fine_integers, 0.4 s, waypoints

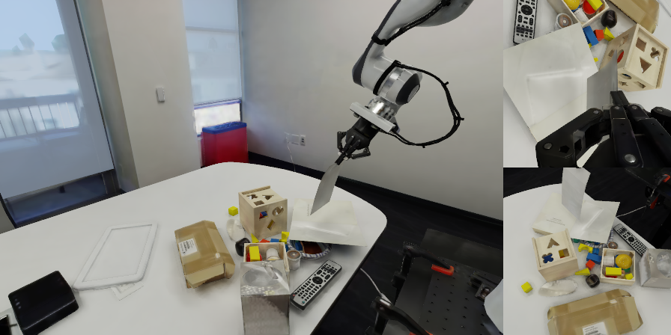R 469 -308 295, 42 44 -80, 90 -6 43, 2. Camera 155 518 612, 60 -71 -37, -77 -63 -4
46948,-30773,29525,-20550,-21482,-10027,156

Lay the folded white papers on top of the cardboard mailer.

58225,-17889,35198,-22541,-19721,-9573,0
